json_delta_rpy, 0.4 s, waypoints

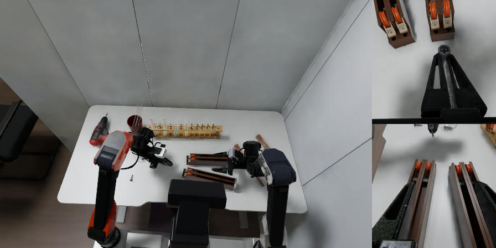R 329 -109 113, 4 97 -24, 100 -4 1, 64. L 317 102 79, -16 -83 -53, -97 24 -9, 4. Camera -92 4 1042, 56 3 -83, 8 -100 1

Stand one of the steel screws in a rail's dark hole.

{"right": {"position": {"x": 0.0, "y": 0.0, "z": -0.1}, "grip": 0.69}, "left": {"position": {"x": -1.3, "y": -35.1, "z": -6.5}, "rotation": {"roll": -7.0, "pitch": 4.9, "yaw": 3.4}, "grip": 0.00}}
